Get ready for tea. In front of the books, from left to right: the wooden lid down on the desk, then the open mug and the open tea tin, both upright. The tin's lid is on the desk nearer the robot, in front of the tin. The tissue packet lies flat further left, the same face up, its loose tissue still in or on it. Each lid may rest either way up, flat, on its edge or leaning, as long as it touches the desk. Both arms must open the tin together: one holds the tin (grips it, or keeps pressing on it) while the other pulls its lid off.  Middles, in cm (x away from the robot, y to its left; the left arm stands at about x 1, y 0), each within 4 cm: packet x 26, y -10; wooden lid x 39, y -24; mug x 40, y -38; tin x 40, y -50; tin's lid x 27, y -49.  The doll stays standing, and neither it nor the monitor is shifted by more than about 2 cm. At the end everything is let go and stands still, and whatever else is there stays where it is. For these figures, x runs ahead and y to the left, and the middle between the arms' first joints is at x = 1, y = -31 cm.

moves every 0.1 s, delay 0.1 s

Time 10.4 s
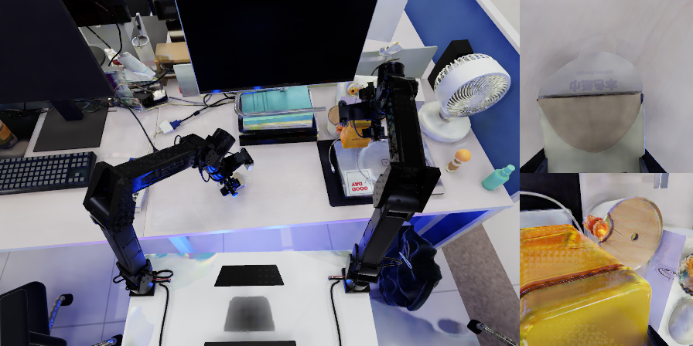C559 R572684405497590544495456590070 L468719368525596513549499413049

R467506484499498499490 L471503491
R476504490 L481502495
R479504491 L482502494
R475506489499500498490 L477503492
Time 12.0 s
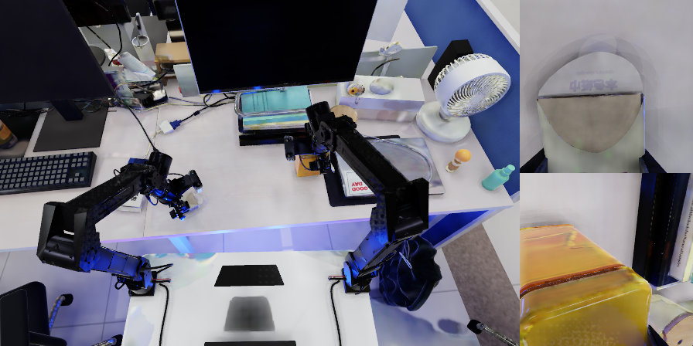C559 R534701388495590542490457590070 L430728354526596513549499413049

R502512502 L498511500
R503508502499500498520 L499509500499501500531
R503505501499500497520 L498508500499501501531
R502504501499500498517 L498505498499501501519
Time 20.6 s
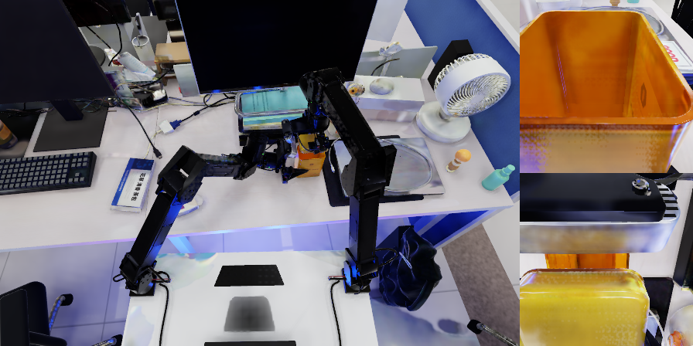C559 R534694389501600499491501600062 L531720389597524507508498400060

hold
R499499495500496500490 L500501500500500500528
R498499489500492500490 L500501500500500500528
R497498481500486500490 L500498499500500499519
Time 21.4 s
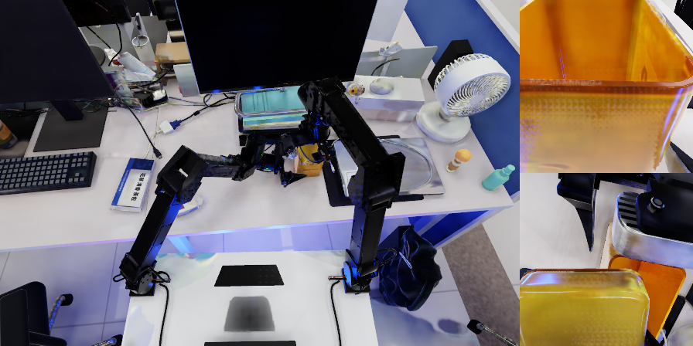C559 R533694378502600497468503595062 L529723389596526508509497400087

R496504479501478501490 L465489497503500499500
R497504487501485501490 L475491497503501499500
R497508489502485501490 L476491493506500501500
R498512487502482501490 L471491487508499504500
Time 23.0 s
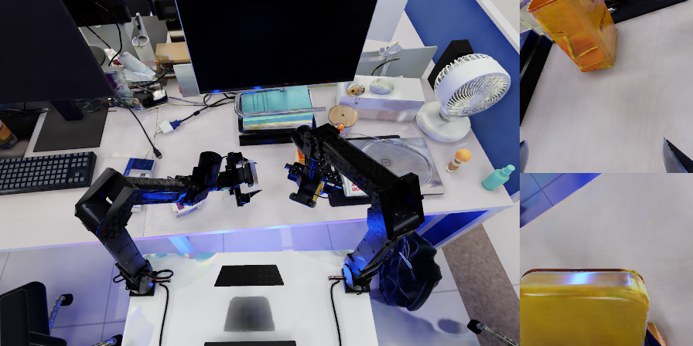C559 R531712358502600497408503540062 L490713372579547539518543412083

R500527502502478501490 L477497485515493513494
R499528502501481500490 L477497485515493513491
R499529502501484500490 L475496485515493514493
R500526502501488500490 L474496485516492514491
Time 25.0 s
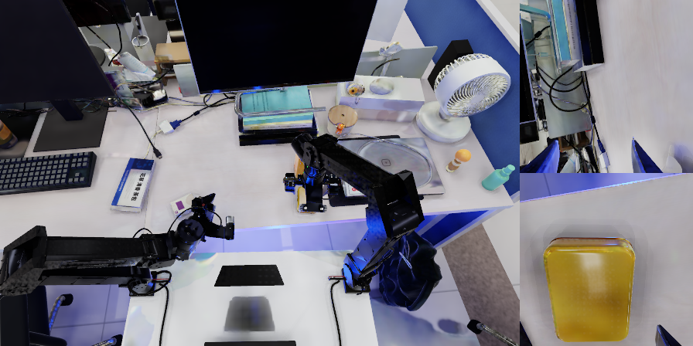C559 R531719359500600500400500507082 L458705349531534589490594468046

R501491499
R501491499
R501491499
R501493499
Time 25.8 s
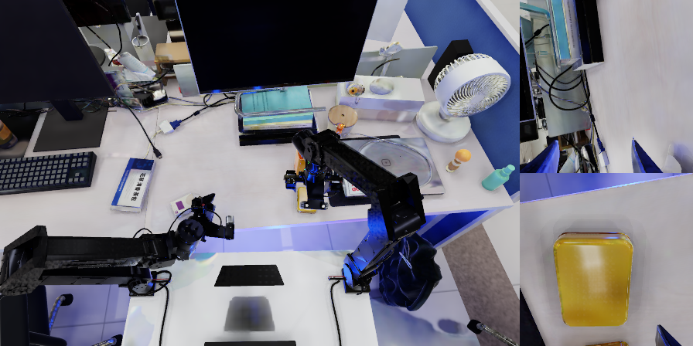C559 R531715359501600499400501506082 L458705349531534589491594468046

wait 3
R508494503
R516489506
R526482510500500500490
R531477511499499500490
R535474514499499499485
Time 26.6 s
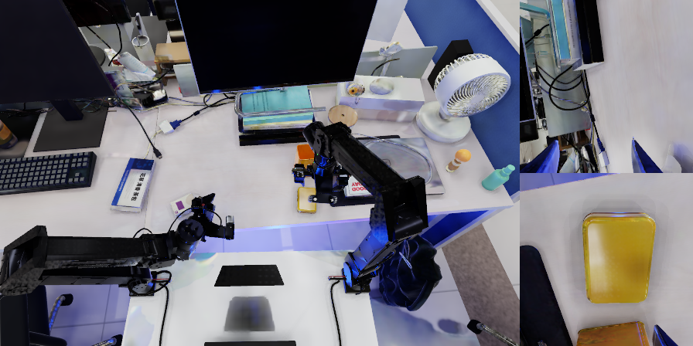C559 R539709363500600500400500508076 L458705349531534589491594468046

R536474516500498499490
R530480521501498498483
R523485526503498498487
R515492521503498498493
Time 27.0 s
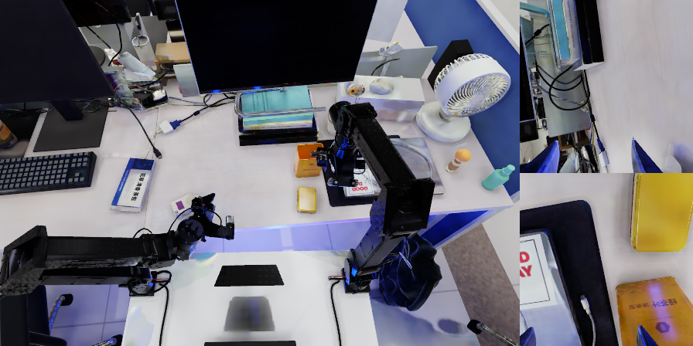C559 R551699371501600503400501508056 L458705349531534589491594468046

R510495525504498497483
R507497533506499496484
R507497539508499495491
R506498526506499496500
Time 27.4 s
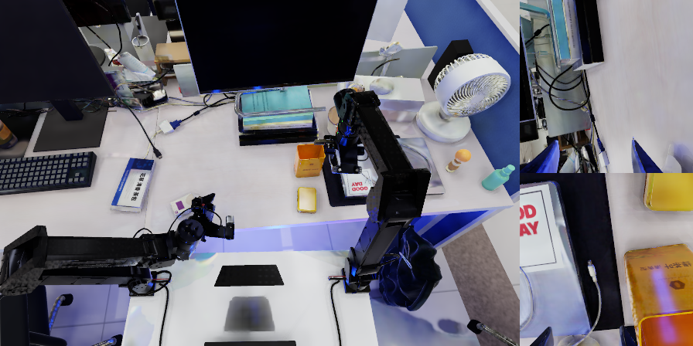C559 R554697381504600508400503506037 L458705349531534589491594468046

R505498527506499496485
R505498533507500496485
R505499539508500495491
R505499540509500495486
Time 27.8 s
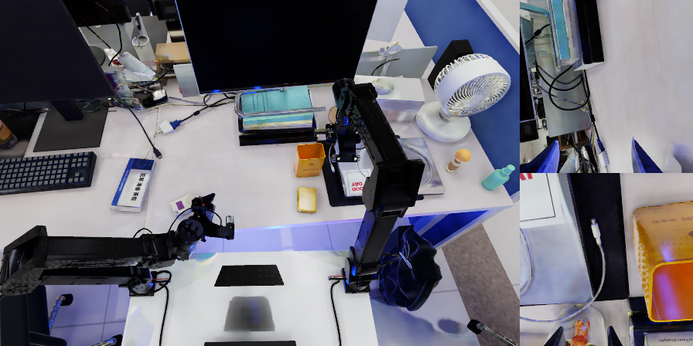C559 R555696393507598517400507505023 L458705349531534589491594468046

R505498541509499495487
R505499539508499496493
R504502538507499496500
R504504538506500497500
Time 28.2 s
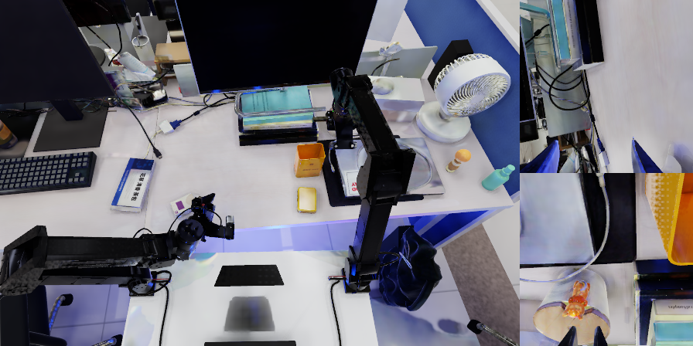C559 R556696407511596526401510505009 L458705349531534589491594468046

R504504534505500497500
R503506528503500498492
R503507523502500498492
R502507519
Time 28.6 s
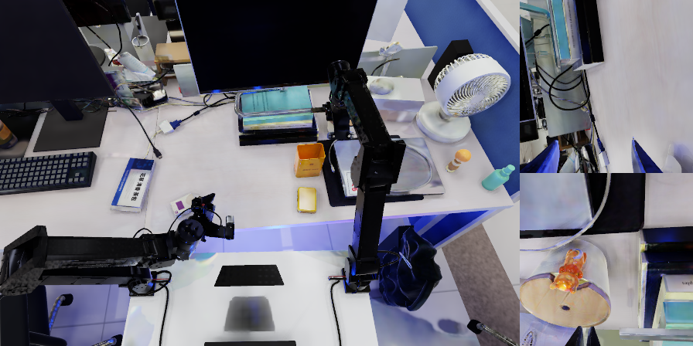C559 R556698418513594531401512505001 L458705349531534589491594468046

R503506516
R502504511
R502504508
R502503508
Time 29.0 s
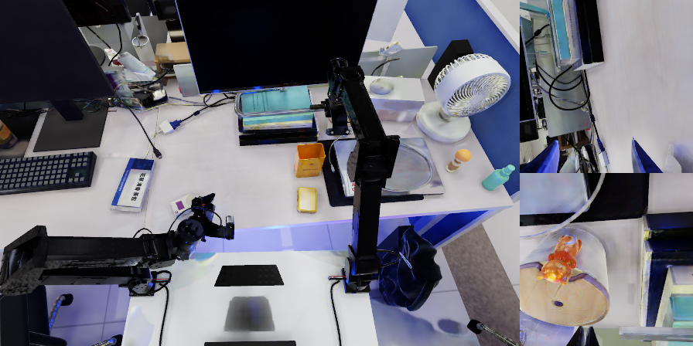C559 R556700424513594531401512505000 L458705349531534589491594468046

R502504509
R502505508
R501504508
R501503507
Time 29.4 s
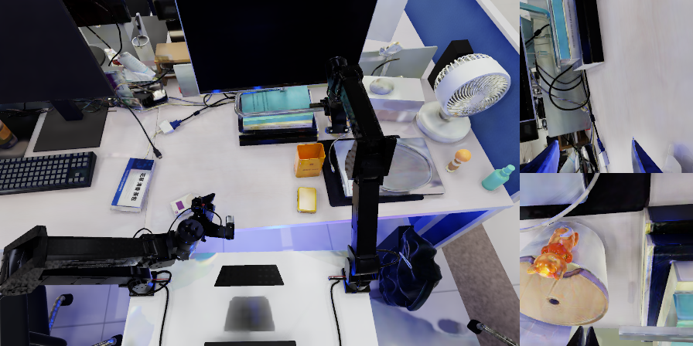C559 R556701426513594531401512505000 L458705349531534589491594468046

R502502504
R502502502
R502501501
R502501502
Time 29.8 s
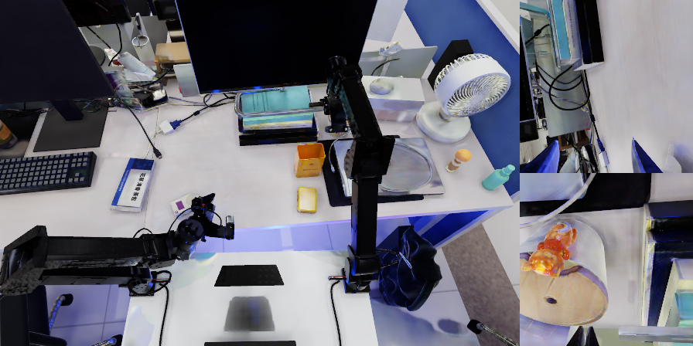C559 R556701427513594531401512505000 L458705349531534589491594468046

R501501502
R502501501
hold
hold
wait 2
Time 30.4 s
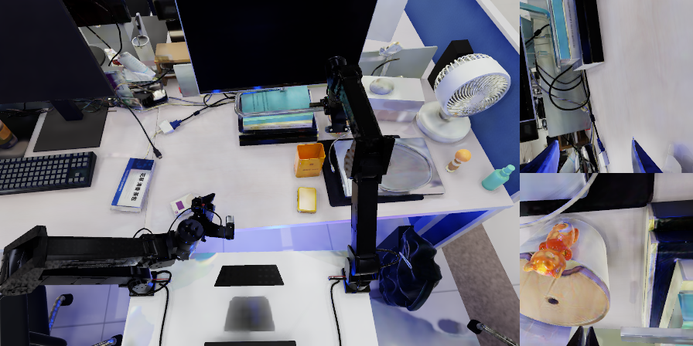C559 R556701427514594531401513505000 L458705349531534589491594468046

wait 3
R495502504500499500500
R490505507499497500500
R487510508497496500500
R484514507496495500500
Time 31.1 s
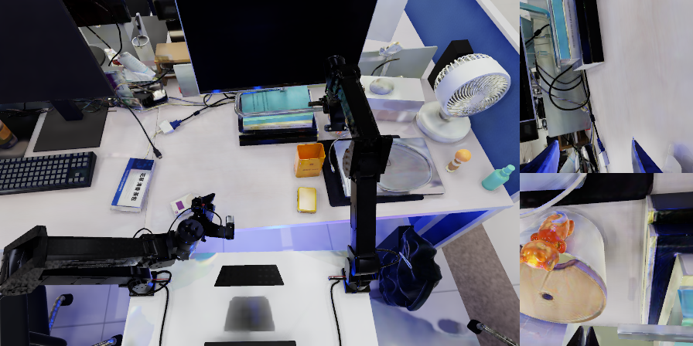C559 R555702430514594532401513504000 L458705349531534589491594468046

R488517506497496500500
R493518505
R496515504
R497513504
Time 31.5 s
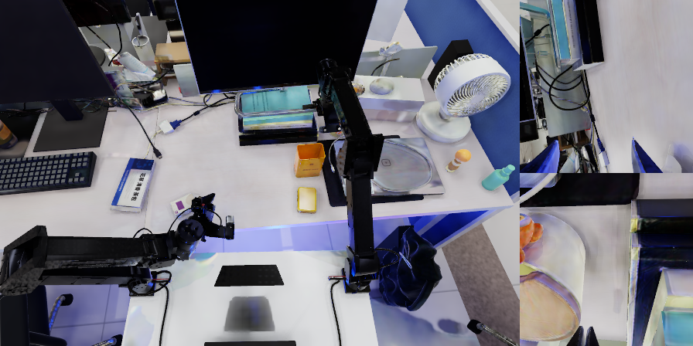C559 R552708432513595529401514500000 L458705349531534589491594468046

R498508502
R499505501
R502503501500500501514
R504500501500500501505
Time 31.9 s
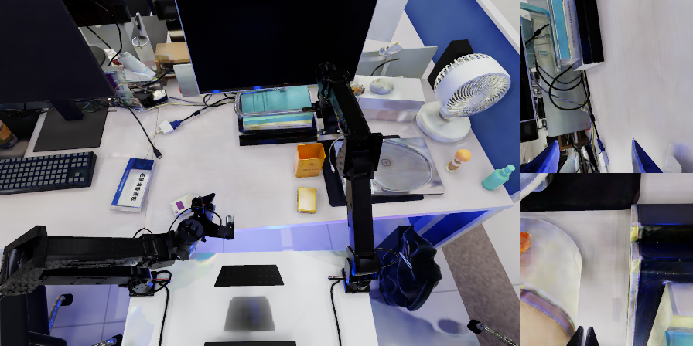C559 R552711432513595529401514500002 L458705349531534589491594468046

R507500501500500501508
R507500501
R504500501500499501505
R504502500500499501513
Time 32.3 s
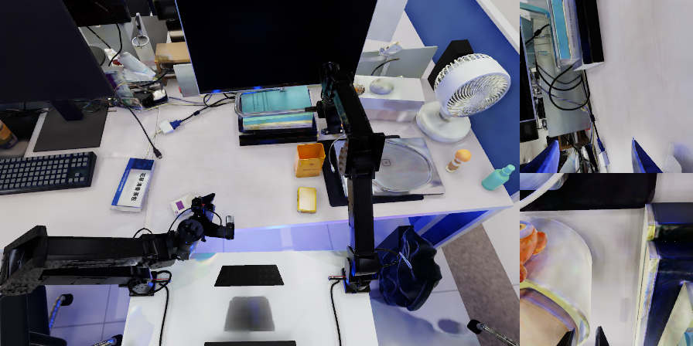C559 R554711433513595529401514500011 L458705349531534589491594468046

R504503499500499501512
R503501499500500501507
R503497499501500501511
R503497499501500501510
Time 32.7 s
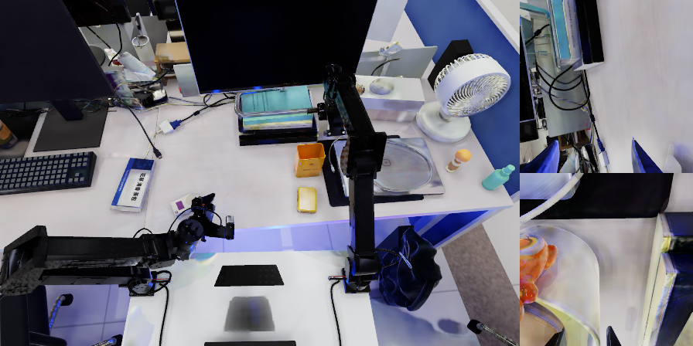C559 R556714432513595528401514499024 L458705349531534589491594468046

R502497499501500500506
R500497500
R499496500
R499496500
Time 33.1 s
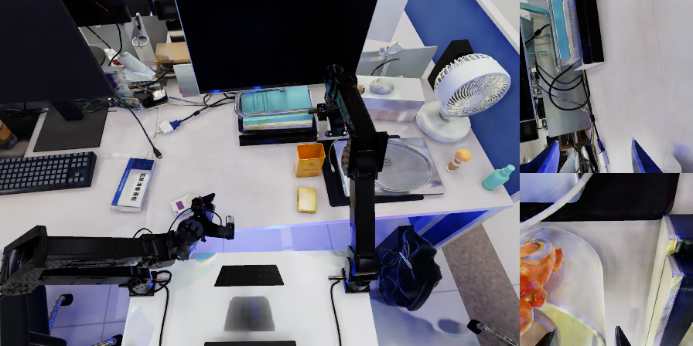C559 R557714432513595528401513499032 L458705349531534589491594468046

R499496500
R499496500
R500497500
hold
hold
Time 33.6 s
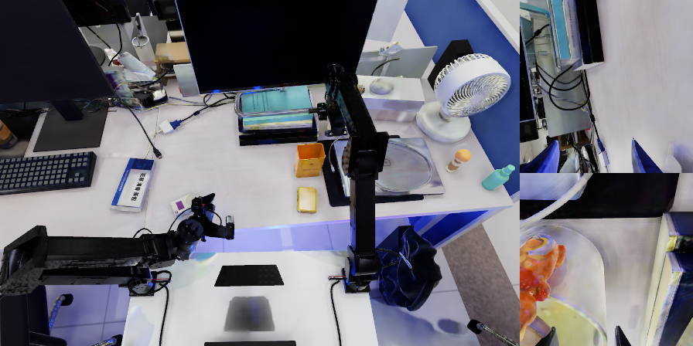C559 R557713432513595529401514500032 L458705349531534589491594468046

hold
R498502501501502501500
R496504501503504501500
R494506502503505501492
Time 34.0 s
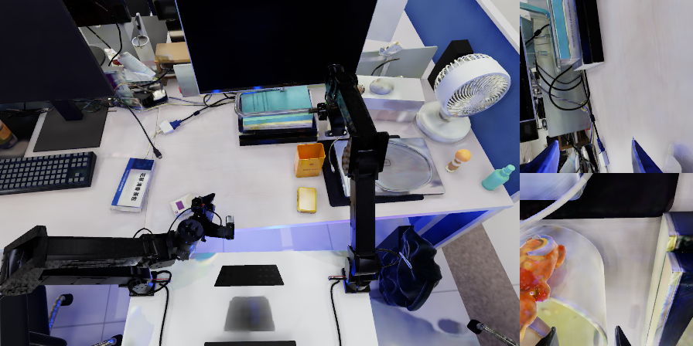C559 R557713432513595529401513501032 L458705349531534589491594468046

R494507503503504500492
R495508503502503500492
R497509502
R498506502
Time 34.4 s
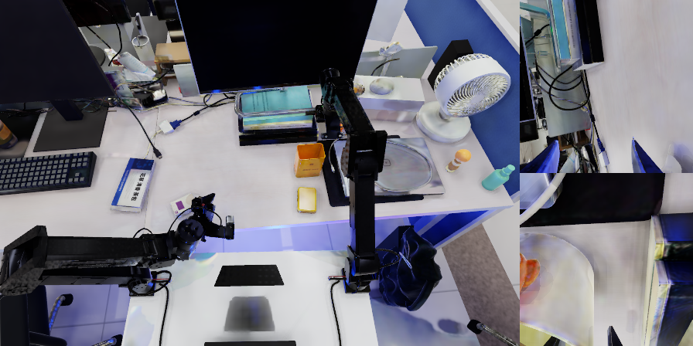C559 R555716432514594531401513505023 L458705349531534589491594468046

R499504501
R500502501500501501479
R500502501500501501479
R498502500500500501491
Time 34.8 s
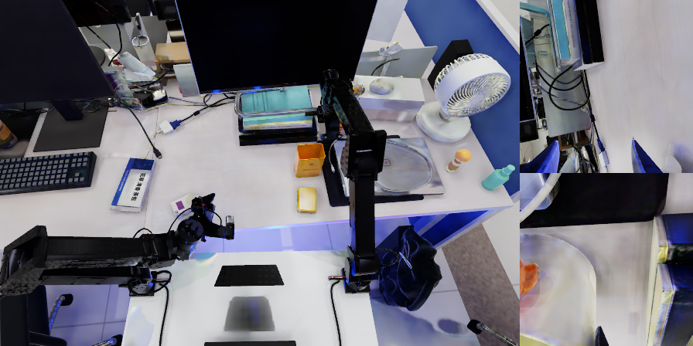C559 R556717433516593532401514506008 L458705349531534589491594468046

R497505497
R497505497
R497504497
R497501497
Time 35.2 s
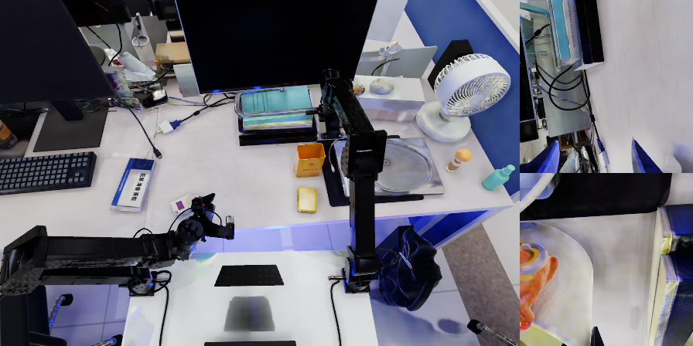C559 R556716434516593533401515506005 L458705349531534589491594468046

R498498497
R499491498
R502486498
R506479497
R509473498501501497496
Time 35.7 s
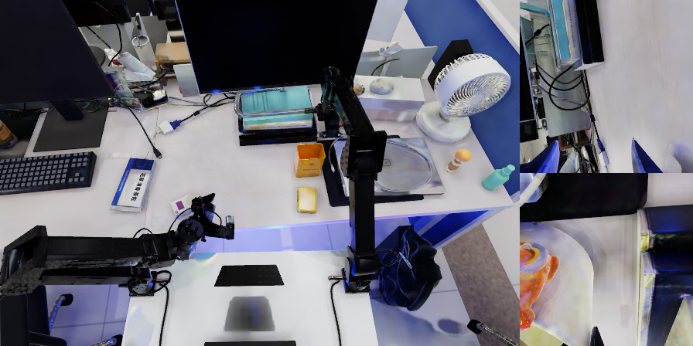C559 R554715432511595530401510505005 L458705349531534589491594468046

R510470504504501496496
R510471506505501496496
R510481505504501495496
R509489505503500495496
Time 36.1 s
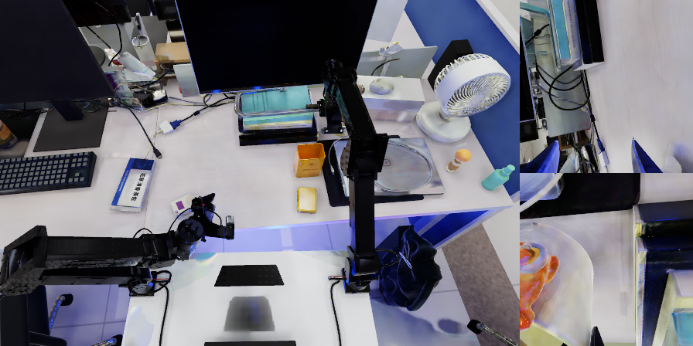C559 R554708430510595529401509505005 L458705349531534589491594468046

R509491507504500495496
R509490508505500496496
R509489508505500496496
R509489508505500496496
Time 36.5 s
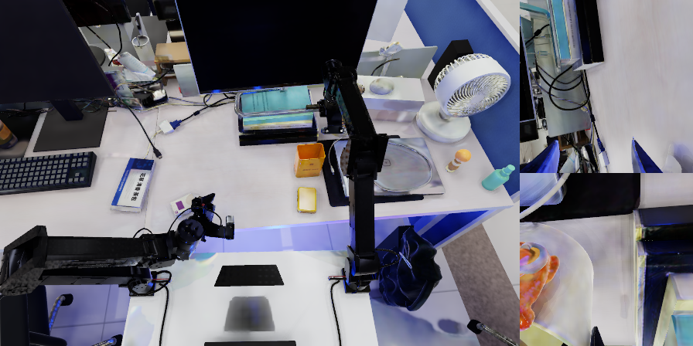C559 R554708430510596527401509505005 L458705349531534589491594468046

R508490507505501496496
R505493505503501497496
R502495502
R501496501
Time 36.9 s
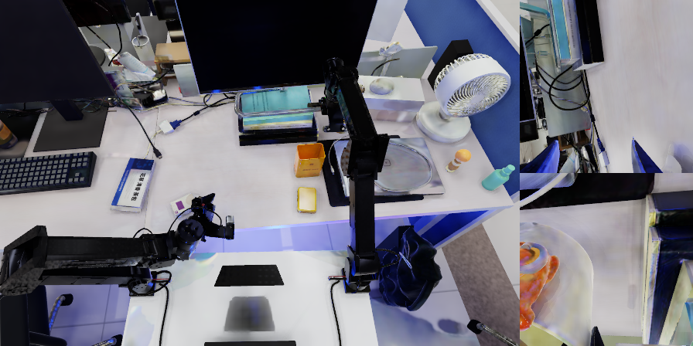C559 R556706432513594530401512505005 L458705349531534589491594468046

hold
hold
hold
hold
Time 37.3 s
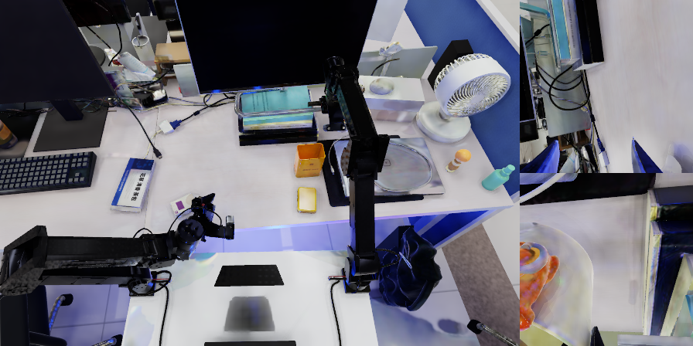C559 R556705432514594531401512506005 L458705349531534589491594468046

hold
hold
R500502500
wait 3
R500494495
R500487490
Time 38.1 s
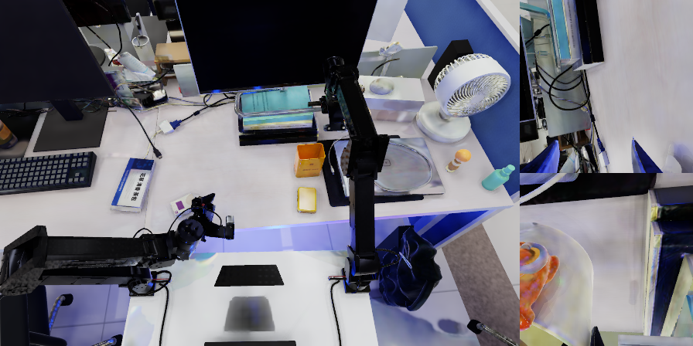C559 R556705432514594531401513506005 L458705349531534589491594468046

R499476480
R497466474
R493463467
R489465463
